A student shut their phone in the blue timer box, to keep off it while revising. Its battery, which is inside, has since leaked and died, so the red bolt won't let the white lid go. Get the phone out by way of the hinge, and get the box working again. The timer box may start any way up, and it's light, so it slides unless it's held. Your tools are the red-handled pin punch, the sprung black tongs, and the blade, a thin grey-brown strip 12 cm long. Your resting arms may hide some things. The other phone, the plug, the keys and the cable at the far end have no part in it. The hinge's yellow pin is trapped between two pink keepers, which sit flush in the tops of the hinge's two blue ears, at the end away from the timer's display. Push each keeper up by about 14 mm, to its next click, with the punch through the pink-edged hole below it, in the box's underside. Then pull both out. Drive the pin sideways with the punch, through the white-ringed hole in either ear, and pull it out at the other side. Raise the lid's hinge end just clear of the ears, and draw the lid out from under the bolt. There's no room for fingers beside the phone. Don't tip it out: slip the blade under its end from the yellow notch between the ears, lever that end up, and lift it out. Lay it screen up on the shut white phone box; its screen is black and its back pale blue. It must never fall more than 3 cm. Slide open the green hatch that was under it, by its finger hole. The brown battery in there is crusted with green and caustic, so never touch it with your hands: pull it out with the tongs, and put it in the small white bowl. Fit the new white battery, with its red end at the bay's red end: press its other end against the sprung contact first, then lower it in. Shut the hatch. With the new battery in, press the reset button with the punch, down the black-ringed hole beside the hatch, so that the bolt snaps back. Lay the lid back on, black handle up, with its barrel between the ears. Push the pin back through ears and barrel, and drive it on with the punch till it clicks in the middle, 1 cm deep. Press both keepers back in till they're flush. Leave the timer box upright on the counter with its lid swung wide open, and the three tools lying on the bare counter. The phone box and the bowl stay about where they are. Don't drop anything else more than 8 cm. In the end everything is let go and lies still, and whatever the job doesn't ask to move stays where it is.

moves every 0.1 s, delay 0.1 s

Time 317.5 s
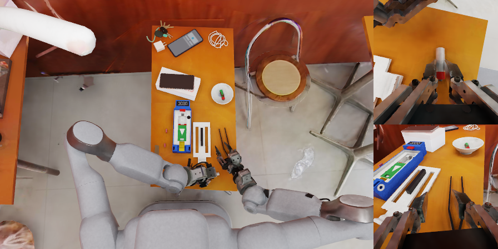C575 R533836315455551574586502551043e633740239 L532846282556582514524500403013e412746300

R490493504500484498500
R487492503500483498500
R487493503500482498500
R487492504501482498500
R487493504501482498500
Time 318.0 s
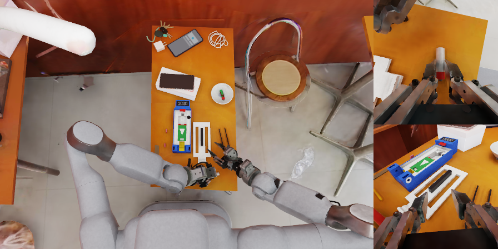C575 R525833313435554554564501577043e634737233 L532846282556582514524500403013e412746300

R486494504500482498500
R485495504500482498500
R484494504501482498500
R485495503501482497500
R484495502501481497500
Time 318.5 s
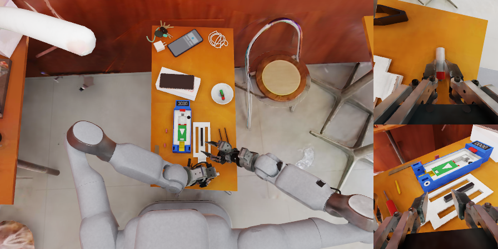C575 R515831311422556528534501594043e633737241 L532846282556582514524500403013e412746300

R484496503501482498500e493504527
R487497504501485498500e493505525
R491499503500490498500
R492501502500492499500
R493501502501493499500
